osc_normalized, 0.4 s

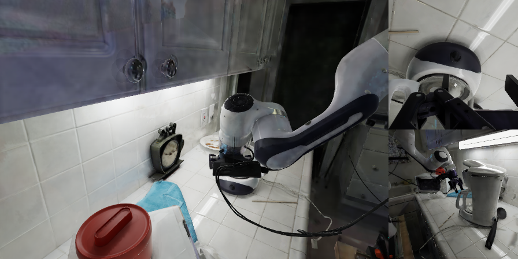R 553 -125 132, 14 -46 -88, 92 38 -5, 74. Camera 380 523 550, 41 -84 -36, -89 -46 4

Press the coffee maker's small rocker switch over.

[0.001, -0.003, -0.005, -0.004, 0.000, 0.003, -1.00]
